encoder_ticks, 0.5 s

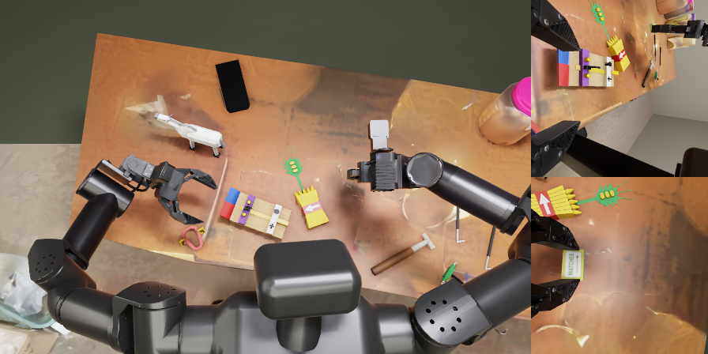R joints -75 -64 92 -113 -134 31 -60, 425 -236 124, 27 0 -96, -1 -100 0, 44. L joints -30 58 -49 -80 30 -22 -82, 331 192 129, -30 -81 -50, -94 35 0, 99. Camera 13 58 1315, 32 -1 -95, -1 -100 1
1189,1318,3092,762,522,2397,1364,44,1709,2706,1489,1143,2394,1795,1114,99

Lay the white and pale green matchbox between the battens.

1181,1346,3096,746,537,2435,1370,39,1709,2706,1489,1143,2394,1795,1114,100
